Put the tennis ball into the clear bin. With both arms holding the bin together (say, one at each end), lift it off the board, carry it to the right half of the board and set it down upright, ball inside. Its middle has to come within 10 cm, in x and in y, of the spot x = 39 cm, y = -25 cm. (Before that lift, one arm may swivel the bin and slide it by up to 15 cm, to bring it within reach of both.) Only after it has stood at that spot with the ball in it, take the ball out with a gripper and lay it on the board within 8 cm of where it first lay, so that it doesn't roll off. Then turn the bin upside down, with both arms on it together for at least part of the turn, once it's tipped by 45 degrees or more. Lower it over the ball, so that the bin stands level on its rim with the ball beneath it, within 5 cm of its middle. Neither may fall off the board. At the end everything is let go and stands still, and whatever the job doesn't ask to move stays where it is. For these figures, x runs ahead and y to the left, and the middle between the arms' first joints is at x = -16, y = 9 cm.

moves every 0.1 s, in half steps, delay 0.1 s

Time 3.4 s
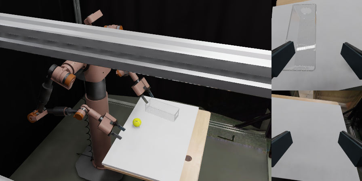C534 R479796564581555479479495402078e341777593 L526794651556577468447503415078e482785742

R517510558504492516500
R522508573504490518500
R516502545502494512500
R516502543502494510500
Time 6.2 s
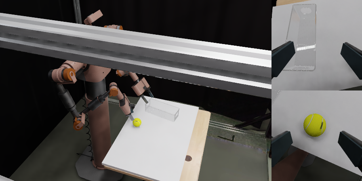C534 R493806618543590503508500400078e401790592 L526794651556577468447503415078e482785742

Re507500485
hold
hold
hold
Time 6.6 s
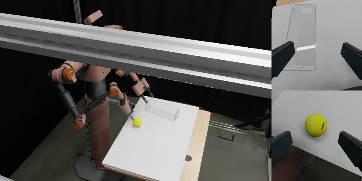C534 R493806618543590504508500400078e402790591 L526794651556577468447503415078e482785742

R504508501 L503508501500500500462
R509514501 L504516501500500500462
R511522500 L505524502500500500481e468510505
R511524500e507502468 L507526502e457514505
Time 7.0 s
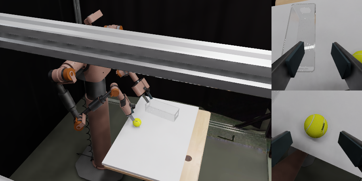C534 R495808618543590503508500400078e402790590 L527797651556576468447503415043e480785743

R513526500e510502462 L505530502
R515526499 L505528502500498500500
R511520500 L505522502
R509518501 L505522502e473506501
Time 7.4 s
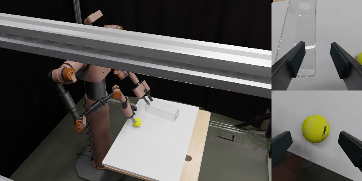C534 R497813619543590503509500400078e403790585 L528802651556576468447503415042e475787745

R509520501e505500479 L504526501e466508500
R511522500e508500474 L503532501
R511522500 L505530502501498502500
R511522500 L504528501
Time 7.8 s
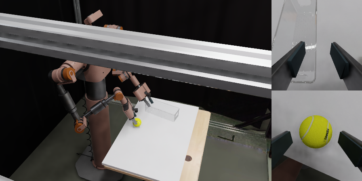C534 R499818619543590503509500400078e404790583 L529807651556576468448503415042e471788746

R509520501 L503526501
R506516500 L503526501e478504504
R506514500e507500483 L503528501e474506503
R506514500e508498480 L501530504
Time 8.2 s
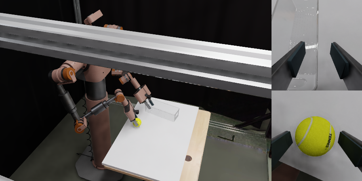C534 R501821619542590504508500400078e404790582 L529813651556577468448502414042e469789748

R508516499 L501530502
R506510500 L500520500
R503506501 L501518502502498499479
R503504501 L501520502500498500479
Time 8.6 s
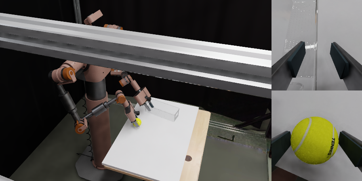C534 R502823619543590503509500400078e405790580 L530817651556577469449503414028e467789749

R502504499500500500478 L498512501500500500472
R500502500500500500478e505500490 L500504500500500500477e489502500
R500500500500500500492e505500490 Le490500497
R500500500500500500492
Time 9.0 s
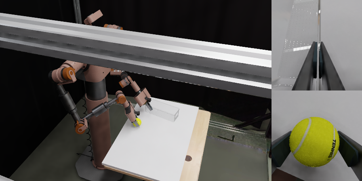C534 R502824619543590504509500400065e405790579 L530819652557576469448503414002e466790749

R500500500500500500492
hold
R500488500 L503500503500504500499
R500476500 L506500504500506500499
R501476502 L506500504500506500499
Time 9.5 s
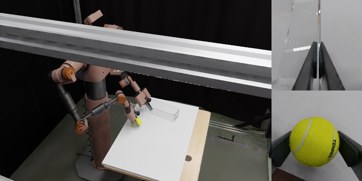C534 R502822619542591503509499400065e406789579 L530819652556576467446503416002e467790751

R503474501 L506502506500514500499
R502472499 L508500505500522500499
R502478499 L508500505500516500499e504500522
R501478502e519496487 L507502508500520500499e508500527
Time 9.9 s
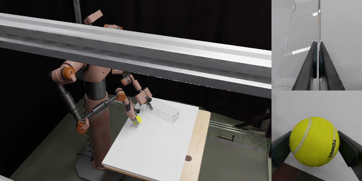C534 R502818619542591503508499400065e409789579 L532819653552576461437504423002e471790756

R501474502e522494484 L505502507500530500499
R502480499 L506500504500522500499
R502482499 L507502508501522502499
R500478500 L506500506500530500499e523494534
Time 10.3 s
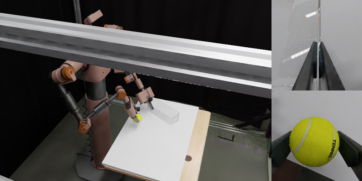C534 R502813619542591503509499400065e412788578 L531819653543576452423503436002e475789763

R500484500 L506498504500520500499e504498518
R500484500 L506500504500520500499
R500482500e517494488 L505500502500528500499
R503484501e518494485 L504502505501522502499
